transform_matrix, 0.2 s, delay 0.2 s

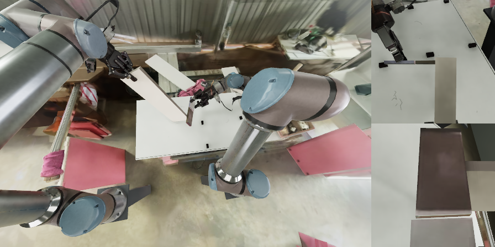R 520 -167 112, -24 84 -48, 20 53 83, 61. L 508 142 381, -18 -57 -80, -95 30 0, 16. Camera 73 4 781, 41 -13 -90, -15 -99 8
right matrix: -0.950 0.198 -0.241 0.520 -0.105 0.525 0.844 -0.167 0.294 0.827 -0.478 0.112; gripper: 0.061
left matrix: -0.236 -0.955 -0.182 0.508 -0.764 0.298 -0.572 0.142 0.601 0.004 -0.800 0.381; gripper: 0.016

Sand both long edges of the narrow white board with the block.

right matrix: -0.955 0.202 -0.218 0.545 -0.081 0.530 0.844 -0.094 0.286 0.824 -0.489 0.221; gripper: 0.021
left matrix: -0.236 -0.955 -0.182 0.508 -0.764 0.298 -0.572 0.142 0.600 0.004 -0.800 0.381; gripper: 0.000
